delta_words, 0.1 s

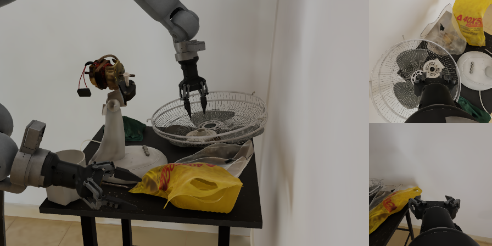R -90 436 704, 96 28 0, 0 -1 -100, 102. L 43 492 1300, 17 97 -17, -86 6 -51, 54. Camera 618, 0 38 93, 100 0 0

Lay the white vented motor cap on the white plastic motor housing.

L right 3 down 6 away 3 tipaway 0 close 1
